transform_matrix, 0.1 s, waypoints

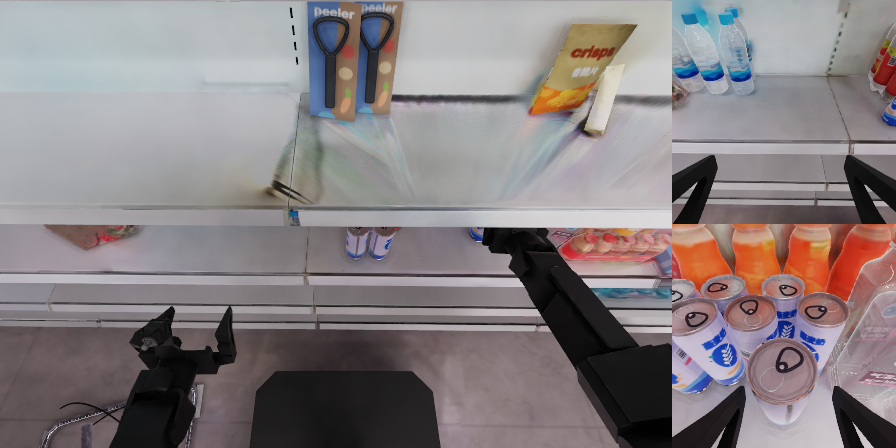R 583 -363 113, 89 -5 -46, -5 -100 0, 67. L 347 265 187, 94 1 -35, 1 -100 -1, 99. Base. Camera 218 23 717, 51 0 -86, 0 -100 0
right matrix: 0.458 -0.051 0.888 0.583 -0.022 -0.999 -0.046 -0.363 0.889 0.002 -0.458 0.113; gripper: 0.067
left matrix: 0.351 0.006 0.936 0.347 -0.007 -1.000 0.009 0.265 0.936 -0.010 -0.351 0.187; gripper: 0.099
base: 0.000 0.000 0.000

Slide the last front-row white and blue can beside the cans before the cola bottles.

right matrix: 0.453 -0.054 0.890 0.607 -0.023 -0.999 -0.048 -0.363 0.891 0.002 -0.454 0.115; gripper: 0.030
left matrix: 0.353 0.006 0.936 0.347 -0.008 -1.000 0.009 0.265 0.936 -0.011 -0.353 0.186
base: 0.000 -0.001 0.000
